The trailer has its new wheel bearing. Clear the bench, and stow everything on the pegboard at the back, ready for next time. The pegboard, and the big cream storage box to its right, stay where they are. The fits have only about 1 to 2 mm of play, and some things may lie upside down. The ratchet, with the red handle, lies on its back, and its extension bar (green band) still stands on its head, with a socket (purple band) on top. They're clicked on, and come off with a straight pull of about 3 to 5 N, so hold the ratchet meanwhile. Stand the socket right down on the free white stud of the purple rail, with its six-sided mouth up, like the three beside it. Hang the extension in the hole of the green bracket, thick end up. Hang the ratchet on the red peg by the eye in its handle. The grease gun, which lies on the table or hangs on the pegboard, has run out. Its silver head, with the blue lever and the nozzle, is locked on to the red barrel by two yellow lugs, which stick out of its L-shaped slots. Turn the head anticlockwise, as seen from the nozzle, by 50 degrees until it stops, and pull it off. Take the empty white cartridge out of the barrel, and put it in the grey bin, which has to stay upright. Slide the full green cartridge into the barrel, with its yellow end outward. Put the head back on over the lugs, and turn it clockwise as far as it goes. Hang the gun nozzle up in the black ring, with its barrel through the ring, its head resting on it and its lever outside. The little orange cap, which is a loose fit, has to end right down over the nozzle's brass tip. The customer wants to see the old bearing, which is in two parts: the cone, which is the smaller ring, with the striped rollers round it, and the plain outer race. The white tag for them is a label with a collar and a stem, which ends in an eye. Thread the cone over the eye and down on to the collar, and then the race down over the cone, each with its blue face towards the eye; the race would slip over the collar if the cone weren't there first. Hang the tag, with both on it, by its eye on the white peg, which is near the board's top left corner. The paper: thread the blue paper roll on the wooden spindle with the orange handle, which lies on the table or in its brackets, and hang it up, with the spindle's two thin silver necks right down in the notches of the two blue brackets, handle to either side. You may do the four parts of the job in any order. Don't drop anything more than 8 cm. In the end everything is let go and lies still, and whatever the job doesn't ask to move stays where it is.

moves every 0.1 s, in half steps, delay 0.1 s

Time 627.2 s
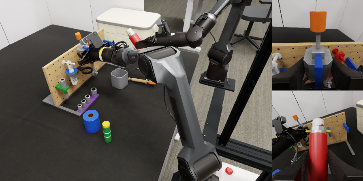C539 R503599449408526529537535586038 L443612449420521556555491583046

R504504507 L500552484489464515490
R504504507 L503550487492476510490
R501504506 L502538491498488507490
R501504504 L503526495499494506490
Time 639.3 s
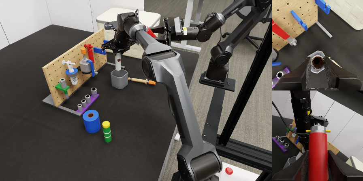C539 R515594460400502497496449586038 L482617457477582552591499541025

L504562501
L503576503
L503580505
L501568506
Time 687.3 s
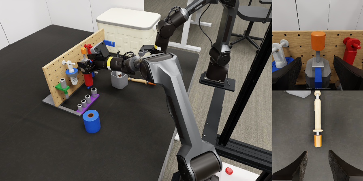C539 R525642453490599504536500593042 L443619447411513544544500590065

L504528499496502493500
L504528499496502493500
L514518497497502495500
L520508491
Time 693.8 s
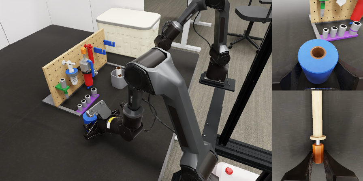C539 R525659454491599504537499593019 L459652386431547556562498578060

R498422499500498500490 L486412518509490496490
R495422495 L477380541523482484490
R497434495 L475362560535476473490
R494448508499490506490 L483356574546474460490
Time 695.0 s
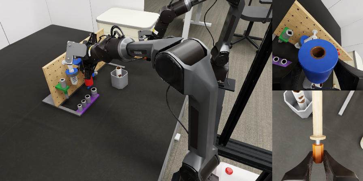C539 R512627471465594505488490599019 L451598425448553567504424564060

R372400533523436544490 L505440604536496452490
R372416523524436539490 L510458576525500467490
R374426516525438535490 L513466552519500477490
R395442507523444527490 L513476528510502489490
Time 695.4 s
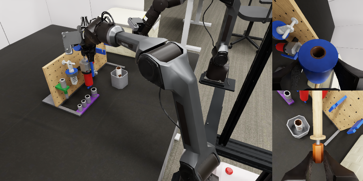C539 R492615476446584499458473587019 L450593439457554573483416552060

R416454502522450521490 L510478514507502496490
R444468499516464515490 L508478508
R466476496511476510490 L508478506
R483480496503488505490 L511478510
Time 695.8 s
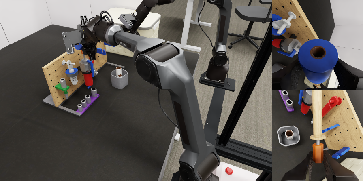C539 R482611477440580495442461571019 L450593440458554573481416551060

R491482496501494504490 L513480511
R493482498 L519486518
R495484497 L522490523
R495484497 L520492522
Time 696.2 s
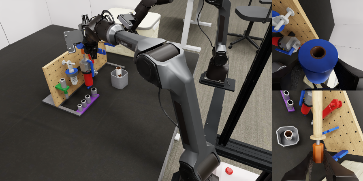C539 R481611476440580494441461570019 L454593443460554574480416551060

R495484497 L513492519
R496486499 L505488511503500505490
R498490499 L499484506503500505490
R500494500 L497482505503500505490
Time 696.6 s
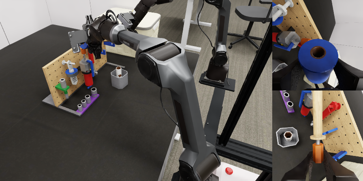C539 R481610476439579493441460570019 L455594444460555574480416551060

L497482503503500505490
L499482502503500505490
L500482502503500505490
L499484502503500505490
L500486502
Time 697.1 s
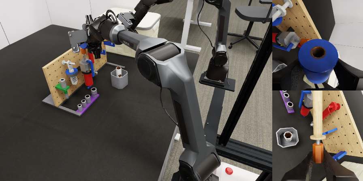C539 R481610476439579493441460570019 L454594445460554574481416551060

L500488502
L502490500
L502492500
L500494500
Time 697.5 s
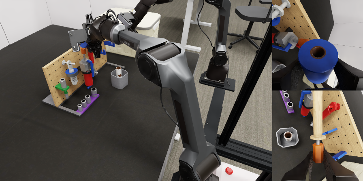C539 R481610476439579493441460570019 L454593445459553574482415550060

hold
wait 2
L502500501
hold
L505502505
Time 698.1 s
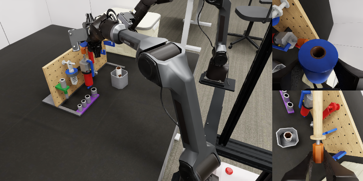C539 R481610476439579493441460570019 L455592445459553575482415550060

L508504506
L508504506
L507506504
L502506501
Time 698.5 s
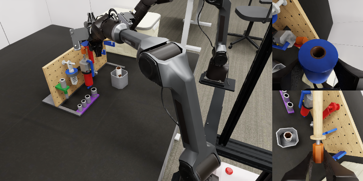C539 R481609476439579493441460570019 L456592446459552575483415550060

L502506500
L500508500
L500508498
L500506500
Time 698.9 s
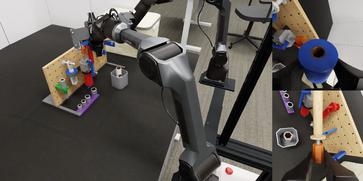C539 R481609476439579493441460570019 L456592446459552575483415550060

L500506500
L500506500
L502506500
L500504500
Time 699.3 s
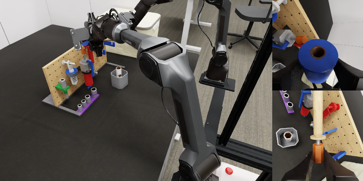C539 R481609476439579493441460570019 L456592446459552575482415549060

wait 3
L500502502
L503502503
L506504509
L507506513
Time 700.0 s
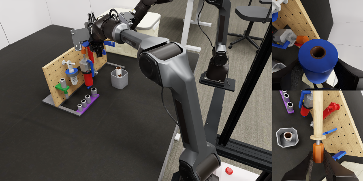C539 R481609476439579493441460570019 L456593447459552575482415550060

L505506511
L507506513
L512510516
L512510516
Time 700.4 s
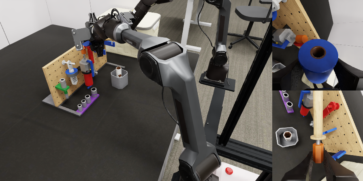C539 R481610477439579494441460570019 L457593447458552574483415550060

L515510519
L517512520
R497498497 L519512520
R497498495 L522514523
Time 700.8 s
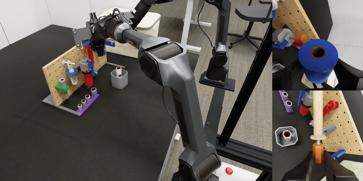C539 R481610478439579494441460571019 L457593448457552574483415550060

R497498495 L525516525
R499498494 L525516525
R498498492 L527516524501504496490
R496498493 L529516526501506496490
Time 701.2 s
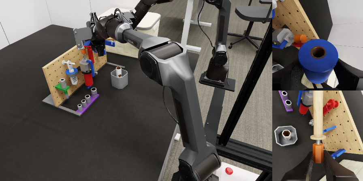C539 R481610478439579494442460571019 L457593449456551574483415550060

R496498493 L529516526501506496490
R498498492 L529516524499506496490
R498498492 L500500500500500500490
R498498492
R499498494 L503502503
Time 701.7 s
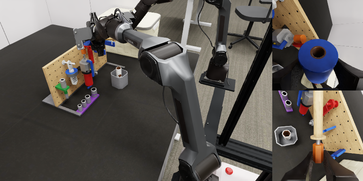C539 R481610477439579494441460571019 L456593448455551573484415550060

L507504504
R501502504 L510502508
R501504506 L505500503
R501504506 L501498498
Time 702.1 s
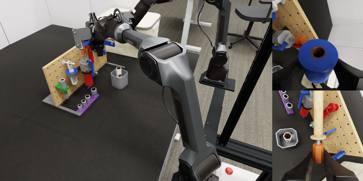C539 R480609476439579493441460571019 L456593448455551573484415550060

R503504505 L498496490
R503504505 L494496483501504496490
R501504506 L495496481501504494490
R501504506 L497496480501506494490
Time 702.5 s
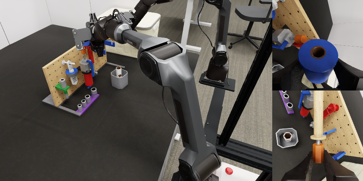C539 R480609476439579493440460569019 L456593448458552575483415549060

R502504508 L496494483
R502502508 L497494486
R502502508 L497494488
R501502506 L498496490
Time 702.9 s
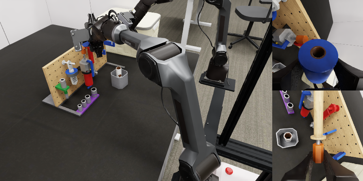C539 R480609476439579493440460569020 L456593447460552576482415549060

R501502504 L498496490
R501502504 L498496492
L499498494
hold
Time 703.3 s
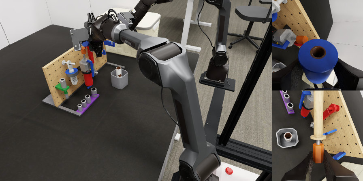C539 R480609476439579493440460569020 L456592446460552576482415549060

hold
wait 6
L498500499
L495498495
L491500496
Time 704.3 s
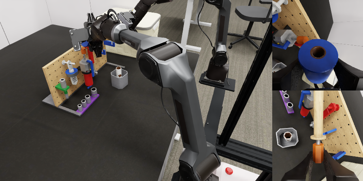C539 R481609476439579493441460570020 L456592445460552575482415550060

L489500498
L495500505
L501502512
L505504513
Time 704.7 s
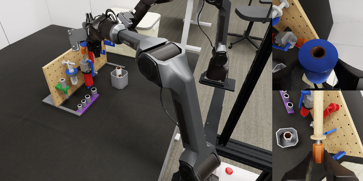C539 R481609476439579493441460570020 L455592445460552575482415549060

L505506511
L503506512
L503504512
L502504510
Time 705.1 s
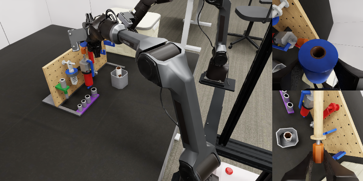C539 R481609476439579493441460570020 L455593445460553575482415550060

L502502510
L502500510
L502500508
L501500506
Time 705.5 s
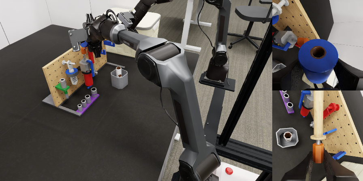C539 R481609476439579493441460570020 L455593446460553575482415550060

hold
hold
hold
hold
hold
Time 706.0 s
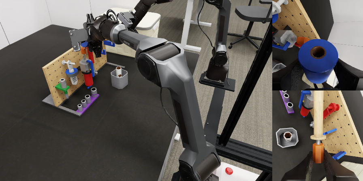C539 R481609476439579493441460570020 L455593446460553575482415550060

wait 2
L502500501
L503500503
L506502509
L509504512
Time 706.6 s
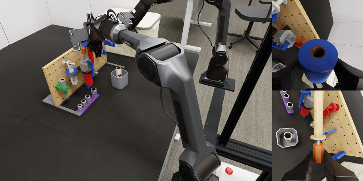C539 R481609476439579493441460570020 L455593447460552575482415549060

L509504510
L509504510
L509504510
L511502510
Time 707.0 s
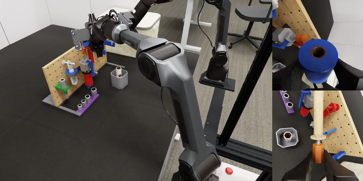C539 R481609476439579493441460570020 L457594448460553575482415550060

L511504512
L512504514
L511502512
L511502512
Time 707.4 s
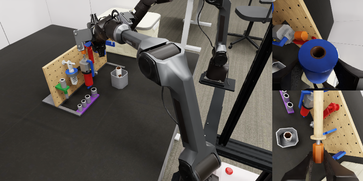C539 R481609476439579493441460570020 L458595450460553575482415550060

L509502512
L509502510
L508502508
L508502508
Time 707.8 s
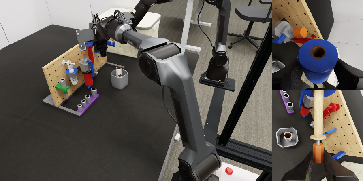C539 R481609476439579493441460570020 L459595452460553575482415550060

L505500505
L505498503
hold
hold
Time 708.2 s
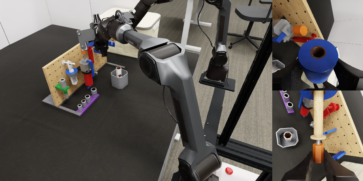C539 R481609476439579493441460570020 L460596452460553575482415550060

hold
L505500505
L509502510
L518506522
L526510531
L531514536
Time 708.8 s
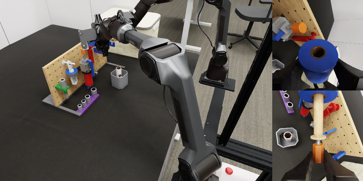C539 R481609476439579493441460570020 L462597455460553575482415550060

L532514538
L532514538
L529512536
L526510531
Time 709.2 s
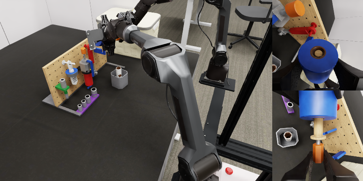C539 R481609476439579493440460570020 L467599461460553575482415550060

L523508525
L515506519
L509502512
L506500507500500500517
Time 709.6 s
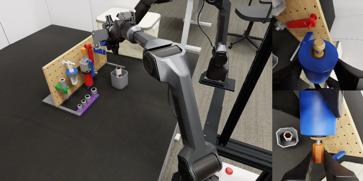C539 R481609476439579493440460570020 L470601465460553575482415550060

L502498501500498500517
L500498500500498500514
L499506496
L499506496
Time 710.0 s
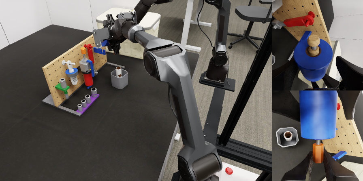C539 R481610476439579493440460570020 L471600466459552575482415549076

L499506496
L499506496
L505498486
L509490477
L519478458
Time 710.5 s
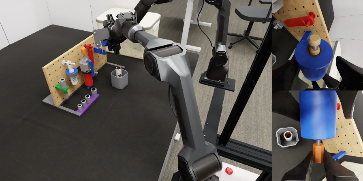C539 R481610476439579493440460570020 L471599464459552575482415549076

L528466446
L525468451
L519474460
R494502518505496497490 L500486459497500503500
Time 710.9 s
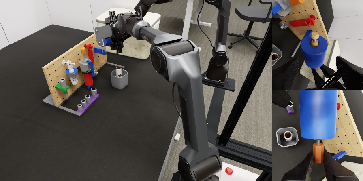C539 R481610476439579493440460570020 L475593456459552575482415549076

R486506536510490491490 L482494453492500508500
R474512578525480486490 L460492421483502516500
R470522612536470479490 L440488389477502522500
R473528624538468478490 L435486361471502526500
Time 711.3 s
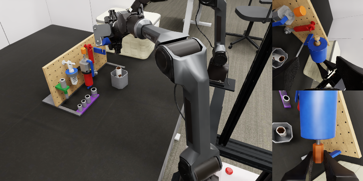C539 R476610486444583497433457560020 L471590446455552573490417554076

R478528619536470479490 L440488348467504527500
R485528588525476486490 L453494343463506526500
R490526562518482489490 L465498340461508526500
R496530534511490493490 L481504338461510524500
